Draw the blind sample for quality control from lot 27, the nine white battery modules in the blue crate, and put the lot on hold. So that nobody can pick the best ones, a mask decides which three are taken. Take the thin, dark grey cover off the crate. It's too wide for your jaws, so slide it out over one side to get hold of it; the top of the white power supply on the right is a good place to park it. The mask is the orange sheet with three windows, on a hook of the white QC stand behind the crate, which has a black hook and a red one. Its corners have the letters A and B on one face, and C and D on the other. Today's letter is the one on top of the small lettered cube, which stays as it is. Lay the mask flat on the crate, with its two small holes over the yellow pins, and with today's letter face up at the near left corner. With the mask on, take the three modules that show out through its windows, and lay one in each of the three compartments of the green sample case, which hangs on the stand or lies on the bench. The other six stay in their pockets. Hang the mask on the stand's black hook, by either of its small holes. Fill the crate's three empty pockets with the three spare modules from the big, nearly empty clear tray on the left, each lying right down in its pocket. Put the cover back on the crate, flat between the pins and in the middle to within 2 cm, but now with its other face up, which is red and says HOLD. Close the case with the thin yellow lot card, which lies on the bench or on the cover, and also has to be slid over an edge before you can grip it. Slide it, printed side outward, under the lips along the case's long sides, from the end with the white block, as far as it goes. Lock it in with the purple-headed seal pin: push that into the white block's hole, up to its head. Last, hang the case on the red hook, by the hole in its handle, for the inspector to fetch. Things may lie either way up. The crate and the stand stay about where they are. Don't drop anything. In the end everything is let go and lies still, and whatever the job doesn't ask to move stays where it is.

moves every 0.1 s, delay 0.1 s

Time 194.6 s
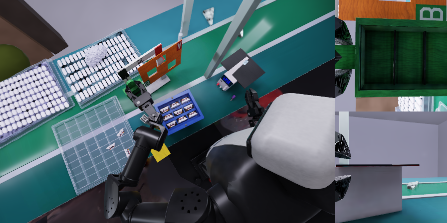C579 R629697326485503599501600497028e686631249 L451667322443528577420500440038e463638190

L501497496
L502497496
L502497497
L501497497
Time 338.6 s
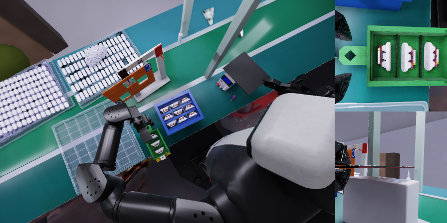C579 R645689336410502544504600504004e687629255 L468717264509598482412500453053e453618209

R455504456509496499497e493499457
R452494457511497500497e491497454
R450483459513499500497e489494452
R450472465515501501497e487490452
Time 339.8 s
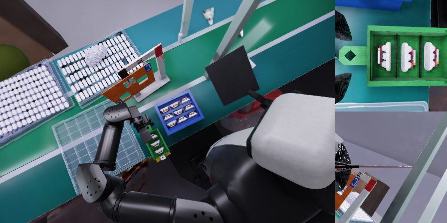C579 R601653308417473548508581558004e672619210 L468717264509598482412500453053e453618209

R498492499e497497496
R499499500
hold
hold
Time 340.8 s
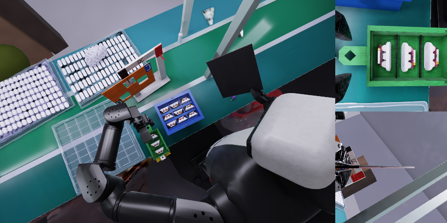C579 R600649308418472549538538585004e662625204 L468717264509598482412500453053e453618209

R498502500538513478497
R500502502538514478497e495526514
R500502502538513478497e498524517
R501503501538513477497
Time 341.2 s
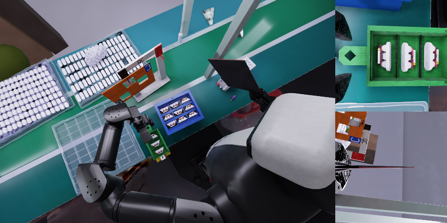C579 R599648307418471549556473578004e659633208 L468717264509598482412500453053e453618209

R502502503538514477497
R504501504538514477497e498514511
R505500504539514476497
R505500503526509485497
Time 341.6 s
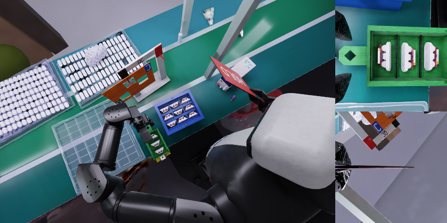C579 R599649308418472549551425541004e657640212 L468717264509598482412500453053e453618209

R504498500515504492497
R503498500504501497497
R501498501
hold
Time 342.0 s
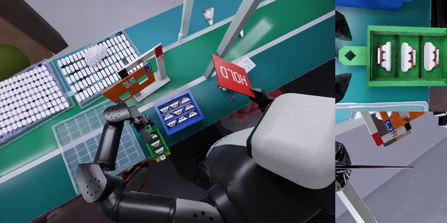C579 R599649308417472549544414525004e659639213 L468717264509598482412500453053e453618209

hold
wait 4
R496503501e500502502
R484513505499497499497e505506510
R465526508499493497497e511511522
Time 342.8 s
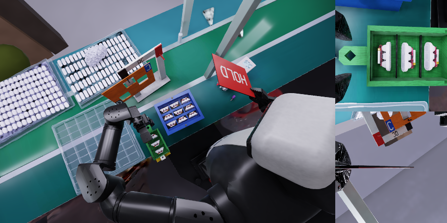C579 R599651309417473549544414525004e660640214 L468717264509598482412500453053e453618209

R450536507500490495497e515515532
R439543501502487492497e516516539
R435547494505485490497e517516546
R436548485509484489497e517513550
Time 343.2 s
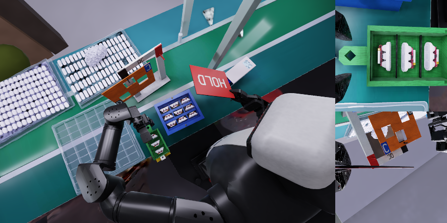C579 R579667311409482537530409529004e665644226 L468717264509598482412500453053e453618209

R442547477512483488497e515509551
R452543471514482488497e513506549
R465537470516484490497e511502544
R477530472515486492497e509499537
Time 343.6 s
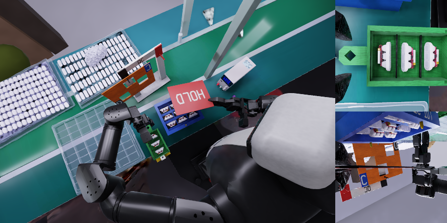C579 R558686303401494513508401515004e671648245 L468717264509598482412500453053e453618209

R486523475512488494497e506498529
R493513485508492497497e503499518
R497505493503497499497e500500508
R499501499
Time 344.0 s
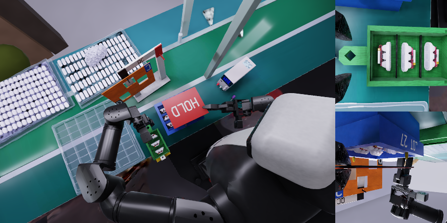C579 R553694295400501500499400500004e674647256 L468717264509598482412500453053e453618209

hold
hold
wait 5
R500504500
R501507500
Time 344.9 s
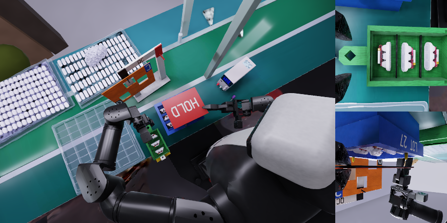C579 R553694295400501499499400500004e674647256 L468717264509598482412500453053e453618209

R501508500
R500506501
R500506501
R500504501
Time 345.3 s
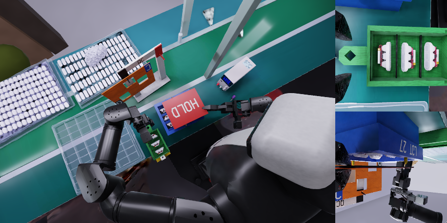C579 R554697295400501499499400500004e673648256 L468717264509598482412500453053e453618209

R500504500
R500504500
R500505501
R499504501
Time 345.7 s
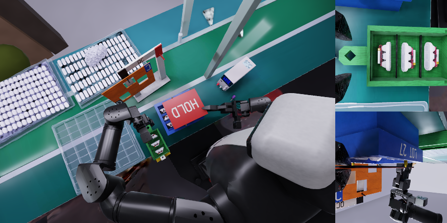C579 R554699295400501499499400501004e673648257 L468717264509598482412500453053e453618209

R499503501
R499503500
R500503500
R500503500
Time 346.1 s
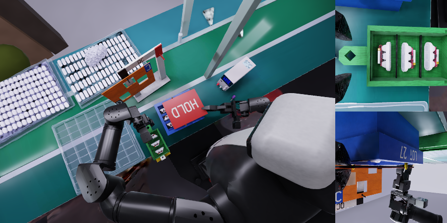C579 R554700295400501499499400500004e672649257 L468717264509598482412500453053e453618209

R500504501
R499504501
R499504501
R499503500
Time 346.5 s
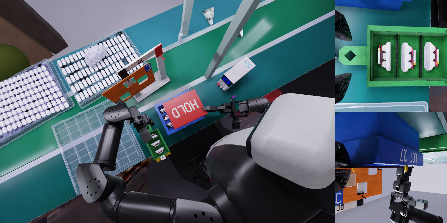C579 R554702295400501499499400501004e671649257 L468717264509598482412500453053e453618209

R500503500
R500502500
hold
hold
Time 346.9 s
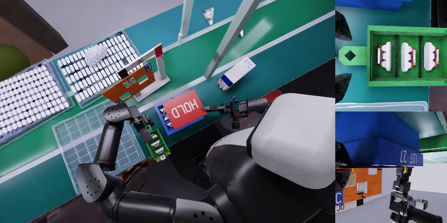C579 R554702295400500499500400500004e671650257 L468717264509598482412500453053e453618209

hold
R500501501500500500514
R500501500500500500513
R500500500500500500511
R500500500500500500505
hold
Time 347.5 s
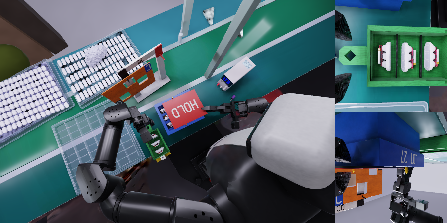C579 R554703295400501500499400500015e671650257 L468717264509598482412500453053e453618209

hold
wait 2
R506500500
R512500500
R516501500
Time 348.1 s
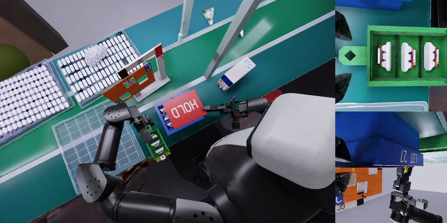C579 R555702295400500500500400500016e671650257 L468717264509598482412500453053e453618209

R517501500
R515501500
R510502504500500491485
R506502508500500483485
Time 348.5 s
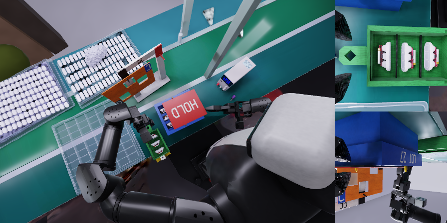C579 R560703295400503500497400501014e675646257 L468717264509598482412500453053e453618209

R501496510501500482490
R498496509501499482500
R496496509501499481500
R496496510501500481500
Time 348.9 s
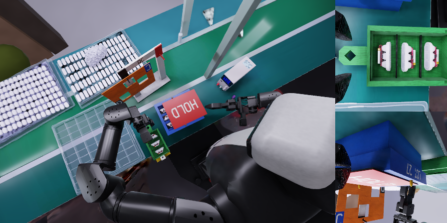C579 R560704299405530500470405501000e679641258 L468717264509598482412500453053e453618209

R496496509500500482500
R496496509500499482500
R495496511501499482500
R494495510501499482500
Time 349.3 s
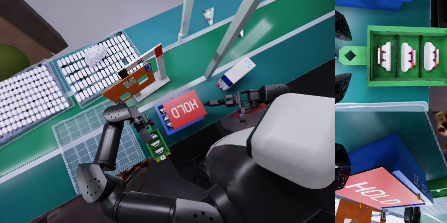C579 R560704303417556500444417501000e680640263 L468717264509598482412500453053e453618209

R493495508501499482500
R492495508501499482500
R492495508501499482500
R492494509501499483500
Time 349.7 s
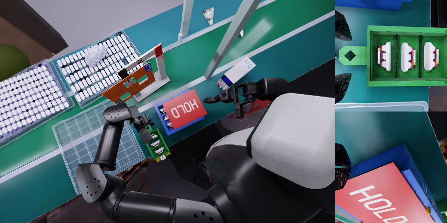C579 R559704307437577500423437501000e675644272 L468717264509598482412500453053e453618209

R487495502501499491500
R482495495
R489499493
R490499495
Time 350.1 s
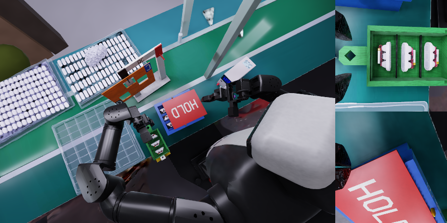C579 R554703308446584500416446500000e668649278 L468717264509598482412500453053e453618209

R488499495
R489499495
R492498496
R493497496
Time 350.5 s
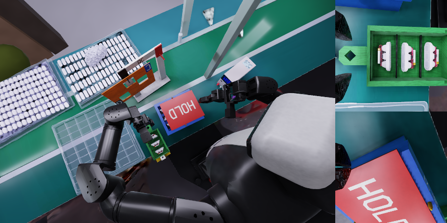C579 R550703306446584500416446500000e665652277 L468717264509598482412500453053e453618209

R491497495
R490498494
R491500495
R492500495
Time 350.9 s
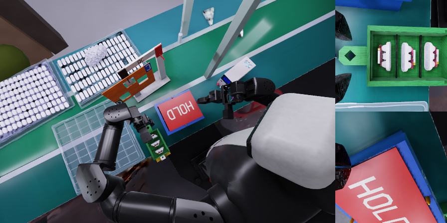C579 R547702304446584501416446500000e663654277 L468717264509598482412500453053e453618209

R493501496
R496501497
R499501498
R501501499
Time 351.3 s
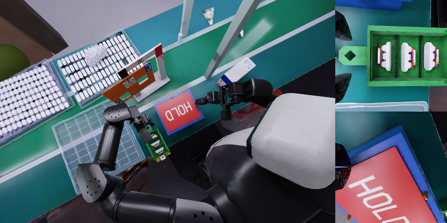C579 R545702303445584500416445500000e661655277 L468717264509598482412500453053e453618209

R505497501
R508492503
R508493504
R508492504
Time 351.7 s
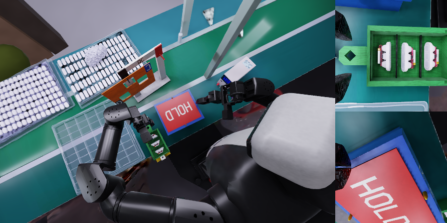C579 R546700304446584500416446500000e662654278 L468717264509598482412500453053e453618209

R510491503
R508492504
R504497502
hold
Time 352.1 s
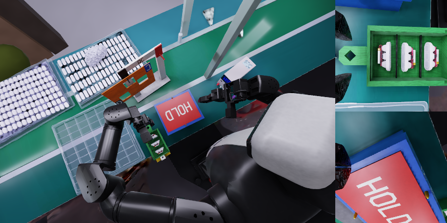C579 R549697305445584500416445500000e664652278 L468717264509598482412500453053e453618209

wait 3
R501500498e501499498
R501500495500499503500e505499491
R500500490501498507500e509498481
R503501485501498510500e514496470
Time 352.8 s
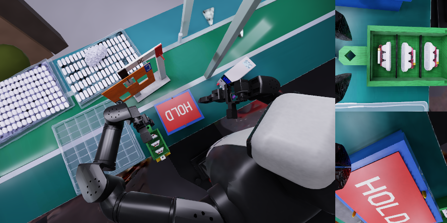C579 R549697304443582500418443498000e665652276 L468717264509598482412500453053e453618209

R507502478501497511500e518493462
R514503472501497511500e520488456
R521504465500496510500e522482452
R530505457498494509500e523475450
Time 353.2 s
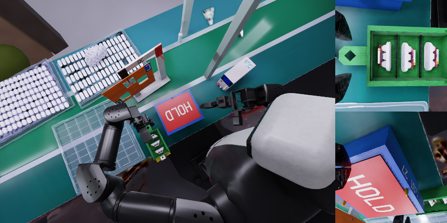C579 R551697294430571498429430492000e672648261 L468717264509598482412500453053e453618209

R537505451497493507500e522469451
R543505446495493504500e521463452
R546504442493493502500e518459457
R548501443492493501500e515458463
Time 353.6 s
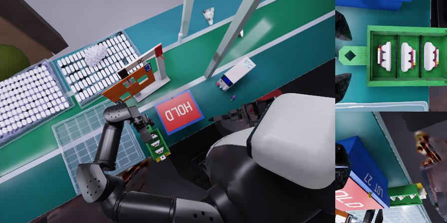C579 R565698273424563486438422488000e680636243 L468717264509598482412500453053e453618209

R547499445491493500500e512459469
R541497454492494499500e508465476
R532496465493496498500e505472483
R519497479495498498500e503482490
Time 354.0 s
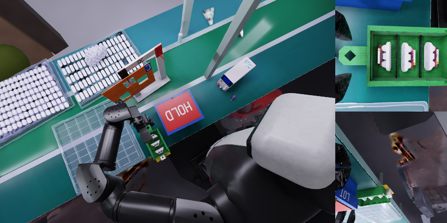C579 R582696252425560471440421491000e685622232 L468717264509598482412500453053e453618209

R508499492e501492496
R502499498
hold
hold
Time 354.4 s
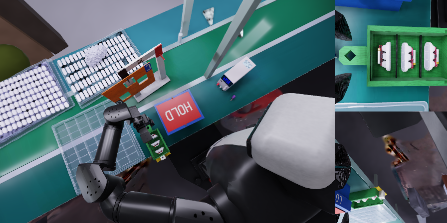C579 R586696249426560469439421493000e685619230 L468717264509598482412500453053e453618209

hold
R498502501500501501500e498502498
R492506505500504502500e497506498
R484512509499507503500e494512498
R476517512498509504500e491520499
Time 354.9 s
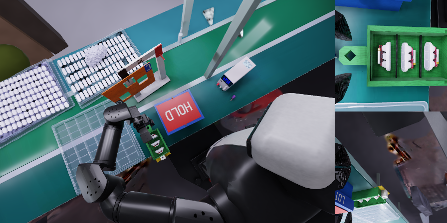C579 R584698250424559471440420495000e684620229 L468717264509598482412500453053e453618209

R468522513497511505500e487525499
R462526512496512506500e484529500
R457529508496512507500e481531501
R451531504496511507500e479533502
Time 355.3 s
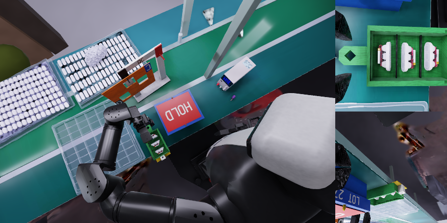C579 R571707256417553483446416508000e679630229 L468717264509598482412500453053e453618209

R447531496496510507500e476534504
R443530489497507506500e473534505
R441528479498504506500e471534507
R439523475501502507500e470532509
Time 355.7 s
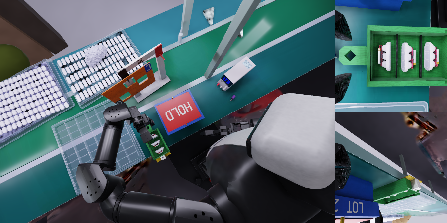C579 R551720255411545493454413517000e670643230 L468717264509598482412500453053e453618209

R442519467502499506500e470529511
R444513462503497506500e470527512
R449508461505495506500e471524512
R455504460506493506500e473520512
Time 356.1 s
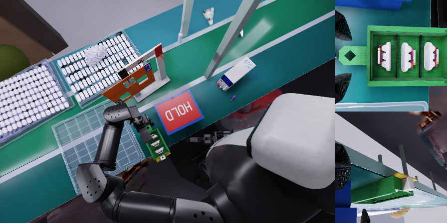C579 R529728244408538495462409513000e658654234 L468717264509598482412500453053e453618209

R462502463507493506500e475517512
R470500467507494505500e479514511
R477499471506494504500e483510509
R484498478505495504500e487507507
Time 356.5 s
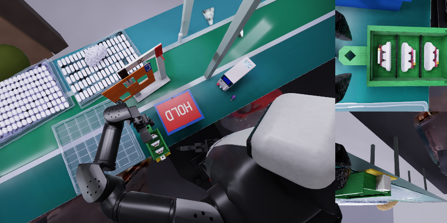C579 R515729231406532491468405502000e649660238 L468717264509598482412500453053e453618209

R490498488504497503500e492505505
R496500494e497502503
R499500497
R500500499
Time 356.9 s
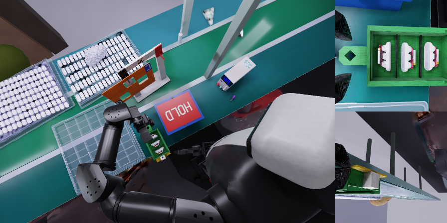C579 R512728226405529489471404497000e646662239 L468717264509598482412500453053e453618209

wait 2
L501506499
L502511498
L503514498
L503514498
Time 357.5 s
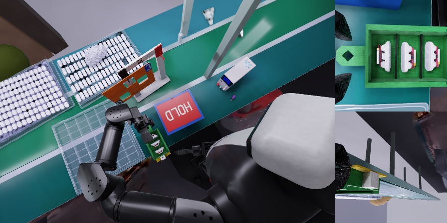C579 R512728226405529489471404496000e646662239 L469720264509598482412500453053e454619210

L503514498
L502512498
L501511498
L501510498
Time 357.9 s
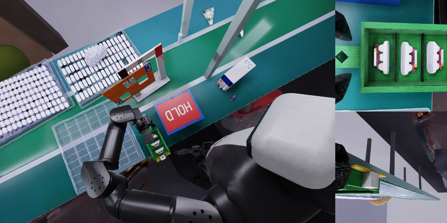C579 R512728226405529489471404496000e646662240 L470725263509598482412500453053e454621210

L501510498
L501510498
L501506498
L501503499
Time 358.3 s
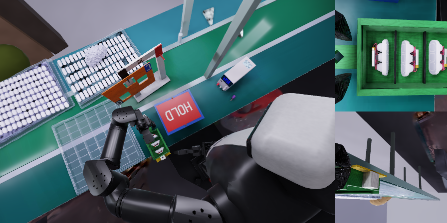C579 R512728226405529489471404496000e646662240 L470729262509598482412500453053e455623211

L501503500
L500502500500500500460
L500501499500500500460
L500500499500500500460
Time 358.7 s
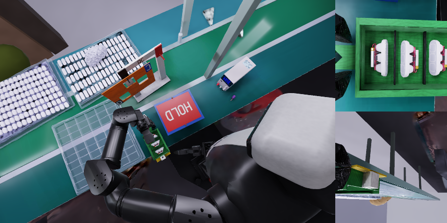C579 R512728226405529489471404496000e646662240 L470729262509598482412500453042e455623211

L500500500500500500463
L500500499500500500463
L500500499500500500463
L500494500
L499488499
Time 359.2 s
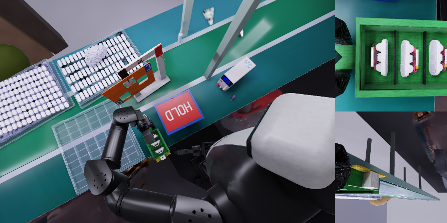C579 R512728226405529489471404496000e646662240 L470729262509598482412500453038e455623211

L498488500
L498487500
L499485501
L499487501
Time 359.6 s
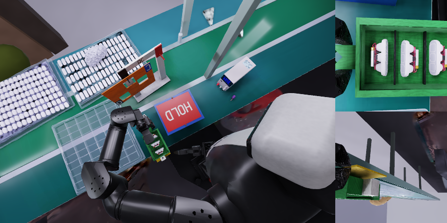C579 R512728226405529489471404496000e646662240 L470725262509598482412500453038e454621209

L499493501
L499497500
hold
hold
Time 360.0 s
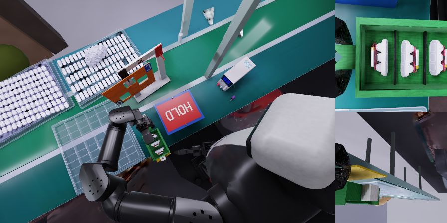C579 R512728226405529489471404496000e646662240 L470722262509598482412500453038e454620209

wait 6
L499498501501499501490e499498498
L496491504501495502490e496491496
L491482507501491503490e494483495
L487475507500487505490e492477492
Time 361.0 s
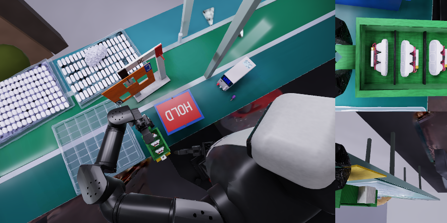C579 R512728226405529489471404496000e646662240 L469719264509598484414499448038e453617207

L486470502499483506490e491473487
L488468494498481505490e492470483
L490468486496479503490e493470480
L493470480494478502490e495473479
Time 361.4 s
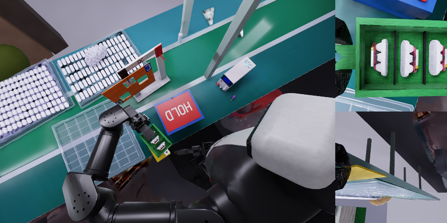C579 R512728226405529489471404496000e646662240 L465707264507598484431493428038e450607202

L498474477493479501490e497478479
L502479477493482500490e499483481
L504485480494486499490e500488485
L503492487496492500490e500493491
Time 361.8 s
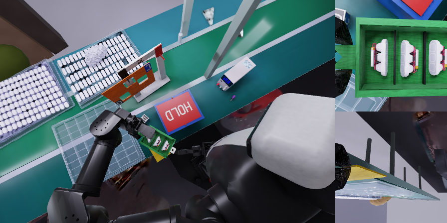C579 R512728226405529489471404496000e646662240 L465697255512597477453485413038e449599194

L501497494498497500490e500497497
L501500498
hold
hold
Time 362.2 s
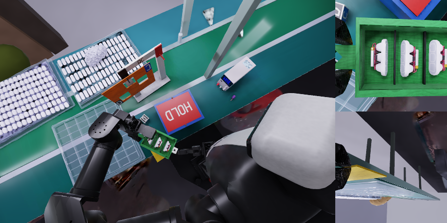C579 R512728226405529489471404496000e646662240 L465695253514596475458483411038e449597193

hold
L502500502500499500490e500500501
L508500509502496499490e500500503
L518499519504493497490e500500506
L526497528506491495490e499499510
L532496535507489495490e499499512
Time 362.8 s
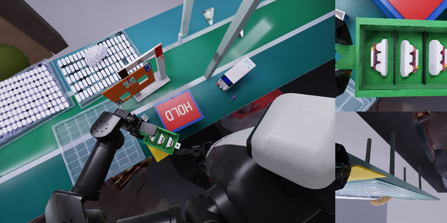C579 R512728226405529489471404496000e646662240 L470695258518596480465488407038e449597194

L535495538507487495490e500500514
L538494539506485494490e500500516
L537494537506484495490e500499517
L535496533505483496490e500499517
